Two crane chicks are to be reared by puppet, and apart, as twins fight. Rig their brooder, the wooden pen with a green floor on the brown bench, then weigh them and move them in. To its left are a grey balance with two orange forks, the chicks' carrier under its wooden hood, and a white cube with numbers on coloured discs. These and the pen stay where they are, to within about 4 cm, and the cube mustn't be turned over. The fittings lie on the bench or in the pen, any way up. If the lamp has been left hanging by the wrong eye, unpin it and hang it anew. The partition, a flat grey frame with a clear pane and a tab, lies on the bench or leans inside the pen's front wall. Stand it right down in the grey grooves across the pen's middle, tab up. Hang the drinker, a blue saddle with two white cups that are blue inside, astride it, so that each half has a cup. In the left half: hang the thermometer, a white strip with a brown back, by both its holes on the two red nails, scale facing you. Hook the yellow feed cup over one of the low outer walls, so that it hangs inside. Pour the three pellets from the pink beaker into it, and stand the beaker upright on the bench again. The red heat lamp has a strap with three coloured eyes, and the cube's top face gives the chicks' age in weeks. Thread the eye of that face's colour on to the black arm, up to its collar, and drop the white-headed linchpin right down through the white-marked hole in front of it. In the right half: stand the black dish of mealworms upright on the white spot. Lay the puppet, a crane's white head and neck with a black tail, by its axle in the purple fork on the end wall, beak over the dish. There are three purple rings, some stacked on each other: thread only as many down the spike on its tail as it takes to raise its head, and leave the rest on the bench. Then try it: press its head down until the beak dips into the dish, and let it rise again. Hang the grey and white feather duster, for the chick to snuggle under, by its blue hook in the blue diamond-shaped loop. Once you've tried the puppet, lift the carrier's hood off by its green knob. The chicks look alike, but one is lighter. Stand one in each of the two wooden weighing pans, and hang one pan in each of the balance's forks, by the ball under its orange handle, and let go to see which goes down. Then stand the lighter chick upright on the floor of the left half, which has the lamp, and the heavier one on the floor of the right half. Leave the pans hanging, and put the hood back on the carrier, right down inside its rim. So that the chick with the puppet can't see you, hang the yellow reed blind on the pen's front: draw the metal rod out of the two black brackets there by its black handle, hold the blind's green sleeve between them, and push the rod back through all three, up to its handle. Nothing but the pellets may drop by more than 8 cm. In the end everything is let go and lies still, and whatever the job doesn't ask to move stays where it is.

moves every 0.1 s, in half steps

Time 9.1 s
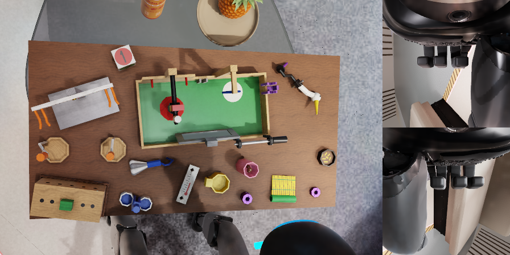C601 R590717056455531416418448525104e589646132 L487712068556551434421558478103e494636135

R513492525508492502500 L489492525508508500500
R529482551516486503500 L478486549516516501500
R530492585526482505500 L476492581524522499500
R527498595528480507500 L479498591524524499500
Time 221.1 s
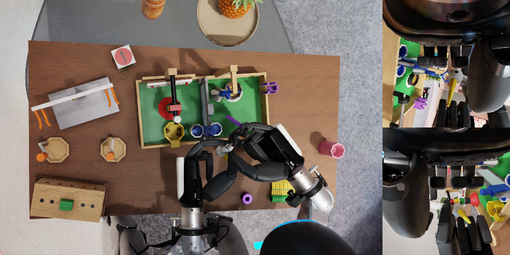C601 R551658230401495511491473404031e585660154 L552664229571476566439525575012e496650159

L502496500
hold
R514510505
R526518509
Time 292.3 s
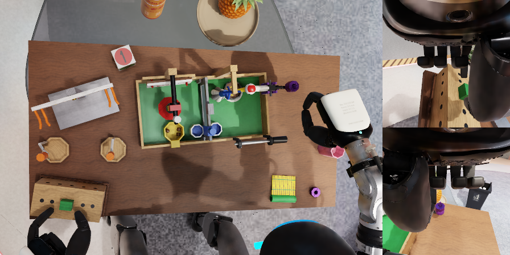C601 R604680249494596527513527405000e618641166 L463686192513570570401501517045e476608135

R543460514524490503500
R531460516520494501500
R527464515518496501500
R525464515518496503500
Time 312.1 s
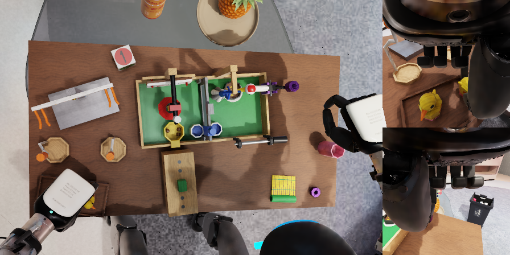C601 R613675249489591540521542411000e621636165 L473706195520597484563500578032e466621168

L502504492498500500475
L502504492
L502504494
L502504494
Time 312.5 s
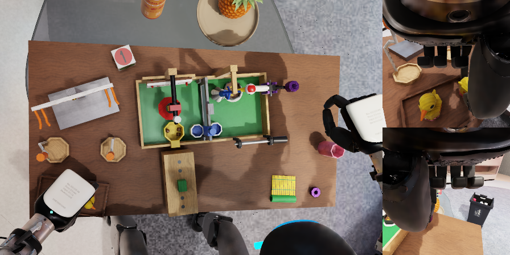C601 R613675249489591540521542411000e621636165 L474706195520597484563500578032e466621167

L502504494
L502504494
L502504494
L502504494
L500504494
L502504494
L502504492
L502504494
L502504494
L502504494
L502480494
L502458494
L508442506502494498490
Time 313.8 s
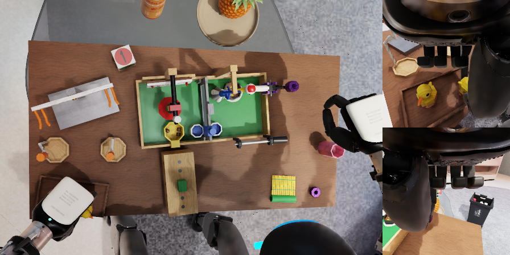C601 R613675249489591540521542411000e621636165 L472703189518596478563506577031e465616165

L516436533510486496490
L522432543514472495490
L524428545514462495490
L527430555518456497490
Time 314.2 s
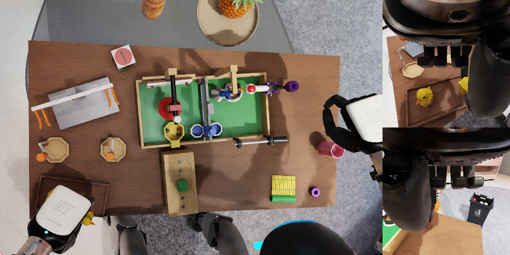C601 R613675249489591540521542411000e621636165 L474692189521596482548506587031e465604158

L527436565520454497490
L525446569520454497490
L519456559516454497490
L517470551512454499490
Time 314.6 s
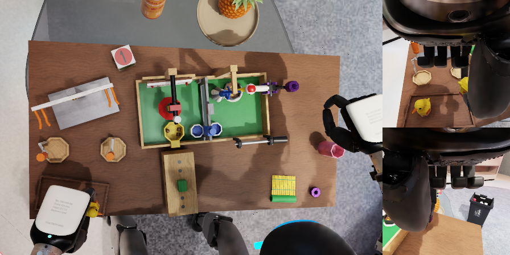C601 R613675249489591540521542411000e621636165 L478685195525597494523500597031e467597151

L514482545510452499490
L514494541506452500490
L514504535504452500490
L514518531502452500490
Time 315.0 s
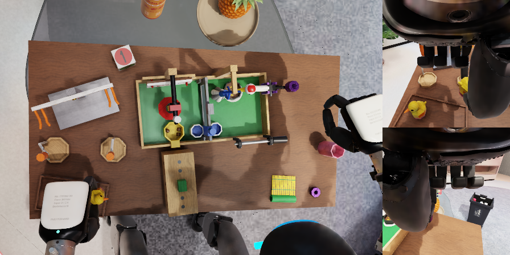C601 R613675249489591540521542411000e621636165 L481685202525597504494497600031e469600146

L513524529500452500490
L511534525498452500490
L513538523496452500490e508590500
L513542521496454502490e514600509
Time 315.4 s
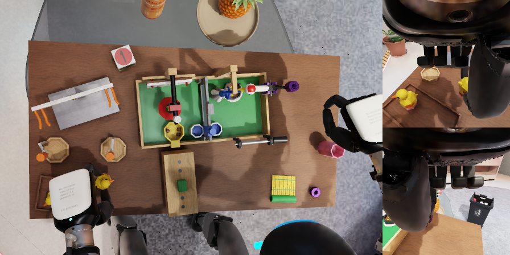C601 R613675249489591540521542411000e621636165 L484691209526596512464499593031e469613146

L509542518496458504490
L503524512498474506490
L501518510498478506490
L501512520502480506490
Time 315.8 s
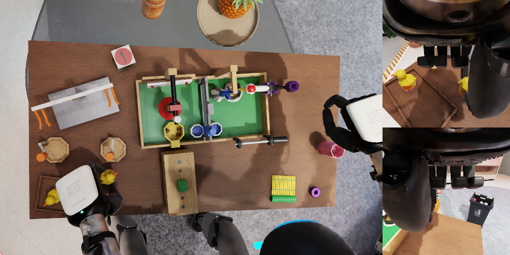C601 R613675249489591540521542411000e621636165 L487698210524596512446503584031e472626149

L505512526504480506490
L497506518504488508490
L493502518504492508490
L493496524506492506490
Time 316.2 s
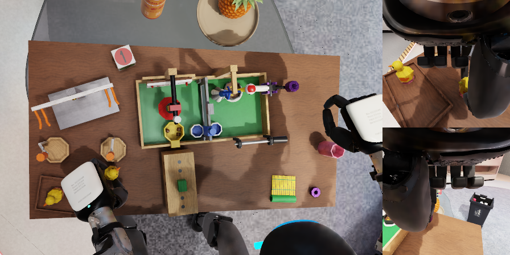C601 R613675249489591540521542411000e621636165 L488701211522597512439504579031e475633152

L497496528506492506490
L497496528506492506490
L497498526506492506490
L497496524506494506490
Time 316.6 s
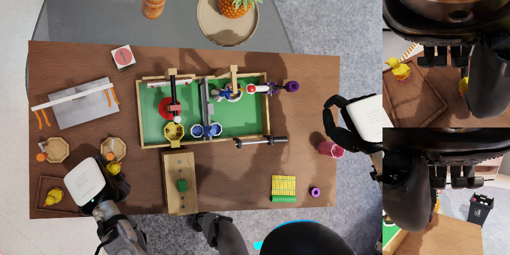C601 R613675249489591540521542411000e621636165 L489703214521597512435505576031e477637155

L495492522508496506490
L493486520508500506490
L493484520510500505490
L493484520510502505490
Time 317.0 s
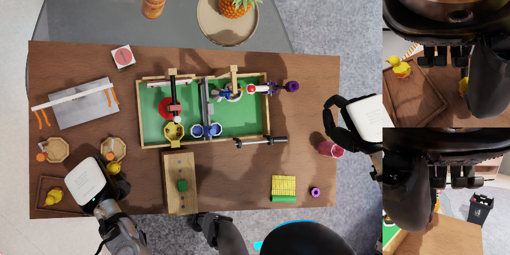C601 R613675249489591540521542411000e621636165 L489704214521597512434505575031e478638156

L495484522510502503490
L495484522510502503490
L495486518508502504490
L495488514506500504490
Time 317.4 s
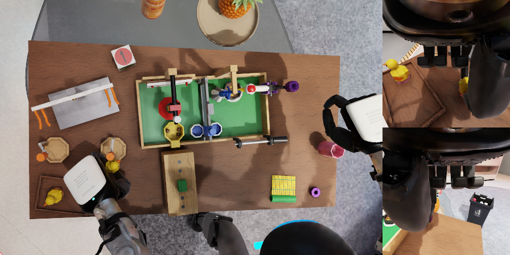C601 R613675249489591540521542411000e621636165 L488702215520597515434502575031e478638156

L498494508
L498496504
hold
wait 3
L500502500498504492490
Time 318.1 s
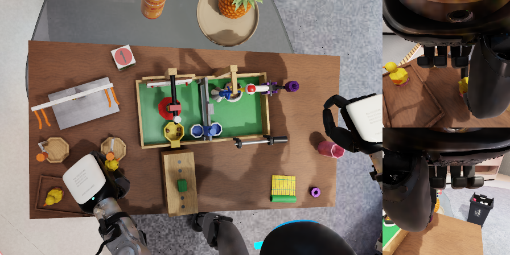C601 R613675249489591540521542411000e621636165 L488701216519597516434501575031e478638156

L500504500495508484490
L502506506495508480490
L506508510495508480490
L505508524497504488490
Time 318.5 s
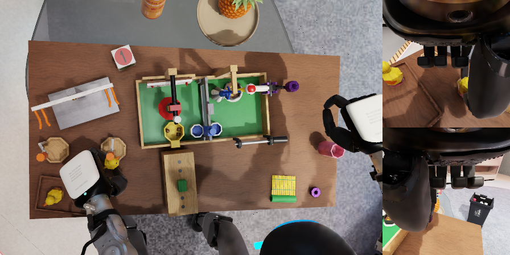C601 R613675249489591540521542411000e621636165 L488702218528595513438508578031e475635156

L503508528498502494490
L501508522
L499512512
L500516506
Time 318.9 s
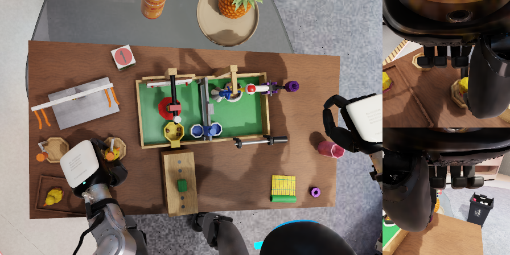C601 R613675249489591540521542411000e621636165 L488703223530595513439508579031e475636160

L500516508
L502512506
L504516500
L504518496
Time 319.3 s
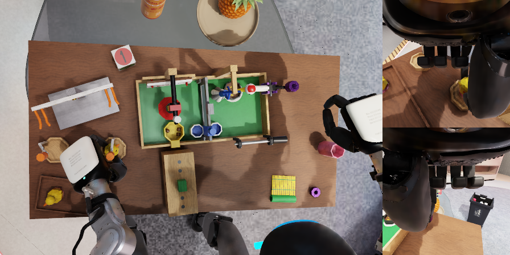C601 R613675249489591540521542411000e621636165 L488705224529595512439509579031e476637162

L504520496
L504516500
L504510500
L504506498
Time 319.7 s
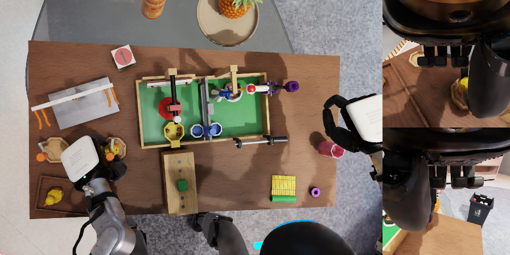C601 R613675249489591540521542411000e621636165 L488706225529595513439508579031e476638162

L504506496
L504506494
L504506494
L504506496
L504506496
L504506494
L504506494
L504506496
L504506494
L504506494
L504506496
L502504496498500498524
L502502498498500500524
L502502498500500500515
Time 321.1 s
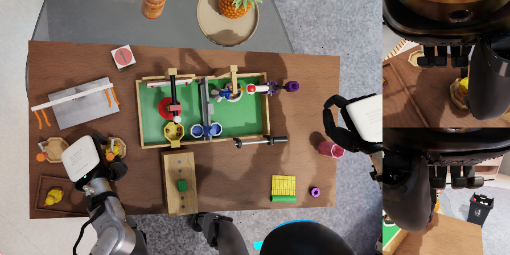C601 R613675249489591540521542411000e621636165 L488706225529595512439508579040e476638162

L500500498500498500505
L498480504
L498460508
L497446510
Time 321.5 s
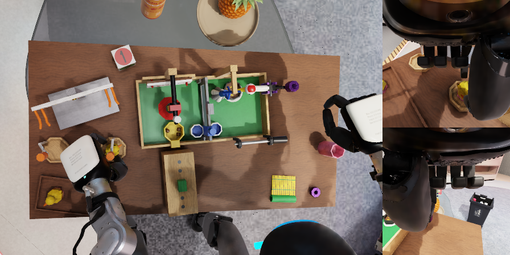C601 R613675249489591540521542411000e621636165 L488703225529595513439508579041e475636162

L495444510
L487460489502500496500
L482474469508500494500
L480478463512502491500
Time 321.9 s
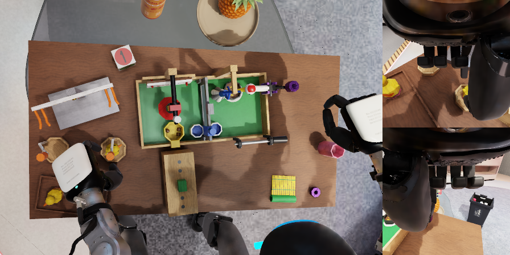C601 R613675249489591540521542411000e621636165 L485697220530595513439509579041e473631156

L483474473518502491500
L479468471522502491500
L474468461521502489500
L466464456521502487500
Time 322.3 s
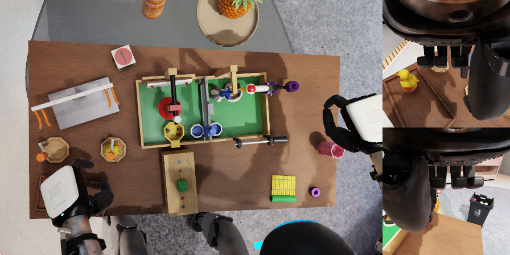C601 R613675249489591540521542411000e621636165 L480694211535591520440505579041e475623142

L462462456521500487500
L464462460521500487500
L456464458515496485500
L446462457513492483500
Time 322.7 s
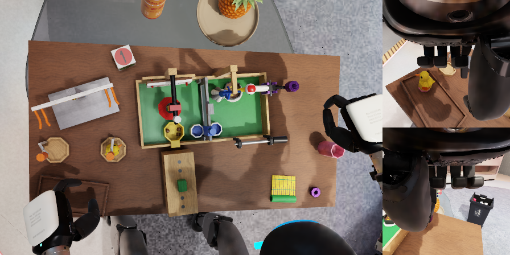C601 R613675249489591540521542411000e621636165 L474689202541587528440503580041e478614133

L440464455509488484500
L428474466505486488511
L417484474499482490511
L423492480498482494507
